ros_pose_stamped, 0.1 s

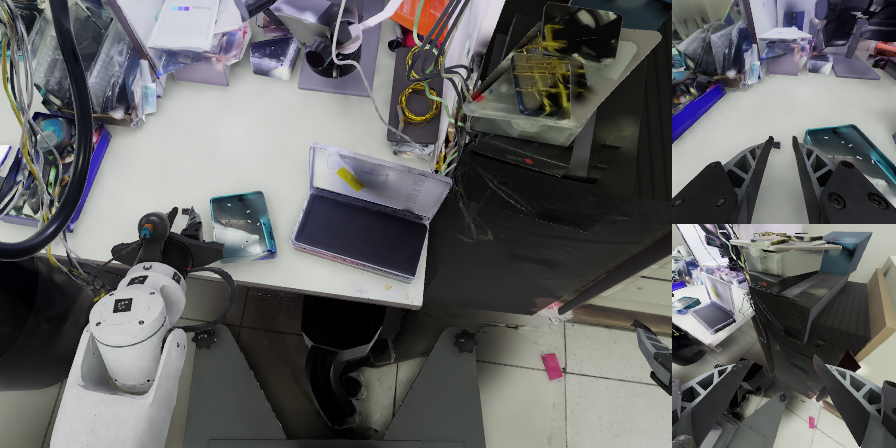R 253 -405 140, 75 31 -58, 37 -93 -2, 82. L 419 236 46, 83 4 -56, 4 -100 -1, 29. Camera 113 0 800, 36 0 -93, 1 -100 0
right_pose: {position: {x: 0.2529, y: -0.4050, z: 0.1399}, orientation: {x: -0.874, y: -0.166, z: -0.447, w: 0.094}}
right_gripper: {position: 0.0822}
left_pose: {position: {x: 0.4189, y: 0.2356, z: 0.0463}, orientation: {x: -0.884, y: -0.016, z: -0.467, w: 0.014}}
left_gripper: {position: 0.0288}

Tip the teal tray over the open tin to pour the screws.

left_pose: {position: {x: 0.3886, y: 0.2000, z: 0.0604}, orientation: {x: -0.866, y: -0.066, z: -0.494, w: 0.039}}
left_gripper: {position: 0.0297}
